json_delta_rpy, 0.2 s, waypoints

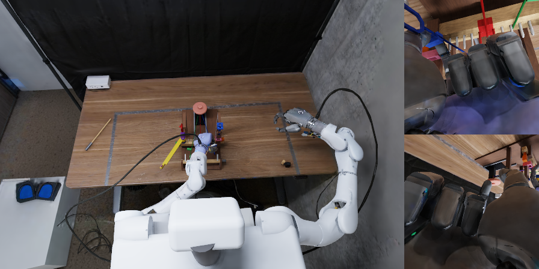R 491 -371 274, 17 39 -91, -94 -21 -26, 19, tips -58 -152 235, -55 -176 234, -27 -148 136, -6 -149 133, 15 -156 127. L 478 -84 108, 9 -36 -93, 95 32 -3, 8, tips -49 164 224, -49 179 226, -23 156 128, -5 159 123, 14 165 116. Camera -113 17 1304, 48 -2 -87, -4 -100 0

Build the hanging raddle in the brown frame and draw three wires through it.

{"right": {"position": {"x": -0.1, "y": -0.1, "z": 0.0}, "rotation": {"roll": -0.1, "pitch": 0.0, "yaw": 0.0}, "grip": 0.22, "thumb": {"thumb_x": 0.1, "thumb_y": -0.2, "thumb_z": -0.1}, "index": {"index_x": 0.2, "index_y": 0.4, "index_z": -0.1}, "middle": {"middle_x": 0.0, "middle_y": 0.1, "middle_z": 0.1}}, "left": {"position": {"x": -2.3, "y": 0.8, "z": -13.1}, "rotation": {"roll": 1.0, "pitch": -1.6, "yaw": 0.0}, "grip": 0.02, "thumb": {"thumb_x": -0.4, "thumb_y": -0.7, "thumb_z": 0.4}, "index": {"index_x": 0.0, "index_y": 0.1, "index_z": 0.0}, "ring": {"ring_x": 0.1, "ring_y": -0.1, "ring_z": 0.2}}}
